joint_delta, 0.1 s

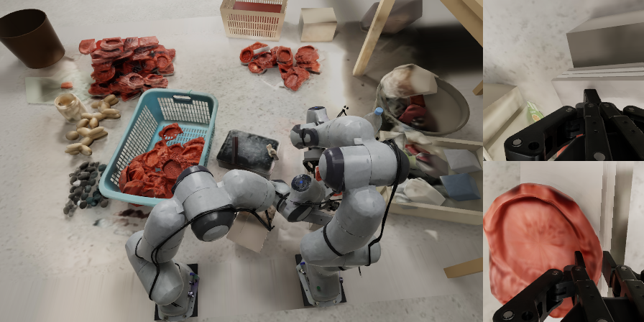R joints -4 10 -1 -131 -9 114 11, 392 -376 123, -47 -11 -88, 16 97 -20, 24. L joints -56 29 -17 -116 -12 173 -33, 216 -379 139, 1 -51 -86, 42 78 -46, 0. Camera -189 11 1248, 53 -2 -85, -8 -100 -3

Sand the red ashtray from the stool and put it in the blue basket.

R504456503439506517512476 L498509501501501496499501
